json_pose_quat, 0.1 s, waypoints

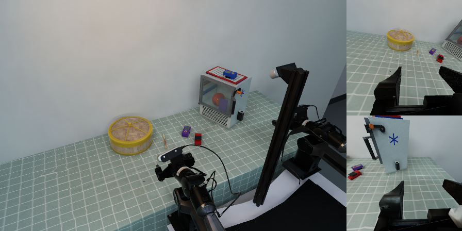R 170 -319 146, 93 -8 -37, -7 -100 4, 98. L 170 286 142, 91 -7 -42, -1 -99 15, 98. Camera -441 580 841, 73 -37 -58, -45 -89 0
{"right": {"position": [0.170, -0.319, 0.146], "rotation": [0.038, 0.827, -0.017, 0.561], "gripper": 0.098}, "left": {"position": [0.170, 0.286, 0.142], "rotation": [0.065, 0.841, 0.035, 0.535], "gripper": 0.098}}

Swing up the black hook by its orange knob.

{"right": {"position": [0.180, -0.308, 0.160], "gripper": 0.079}, "left": {"position": [0.175, 0.274, 0.153], "gripper": 0.092}}
